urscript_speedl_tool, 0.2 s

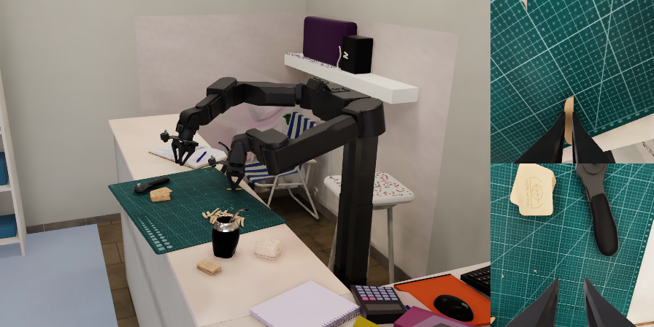R -250 672 1863, -24 95 -18, -62 0 79, 27. L -44 753 1808, -12 99 1, 3 0 100, 7. Camera 772, 0 34 94, 100 0 0

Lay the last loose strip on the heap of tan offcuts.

speedl(in_tool([0.000, 0.000, 0.000, 0.00, 0.00, 0.00]), a=5) # right
rq_move(184) # right
speedl(in_tool([0.015, -0.002, -0.109, 0.01, 0.01, 0.00]), a=5) # left
rq_move(253) # left
